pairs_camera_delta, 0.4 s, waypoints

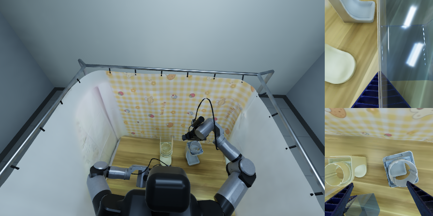R 208 236 1068, -15 37 92, 99 7 13, 102. L 43 515 1130, 64 28 72, 33 74 -58, 2. Camera 1278, 1 -66 -75

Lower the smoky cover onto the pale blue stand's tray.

R: position x=-20 y=-14 z=-15 rotation rx=-8.5 ry=-14.8 rz=-1.6 grip=+1 | L: position x=+18 y=-44 z=-14 rotation rx=+6.0 ry=+4.4 rz=-16.2 grip=-2
